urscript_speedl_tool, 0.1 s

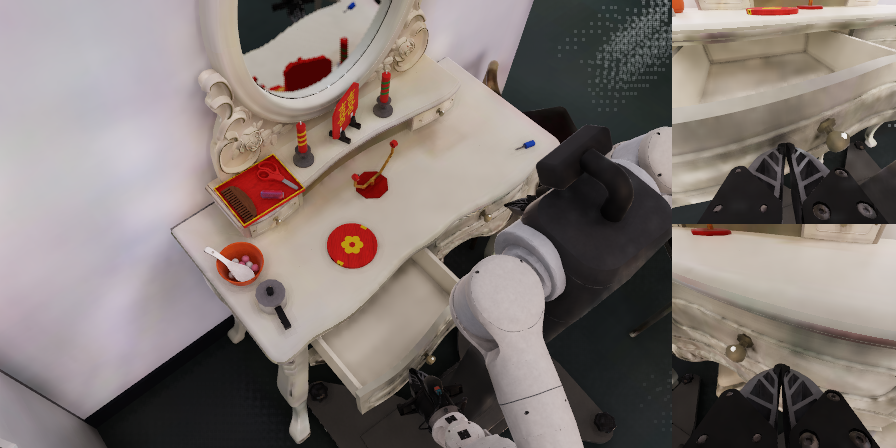R 468 1283 840, -73 54 43, 51 0 86, 0. L 175 1298 391, -28 54 80, 94 -1 33, 0. Camera 1357, 0 85 52, 100 0 0

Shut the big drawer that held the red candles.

speedl(in_tool([0.000, 0.000, 0.000, 0.00, 0.00, 0.00]), a=5) # right
rq_move(255) # right
speedl(in_tool([0.031, -0.022, 0.051, 0.00, 0.00, 0.00]), a=5) # left
rq_move(255) # left
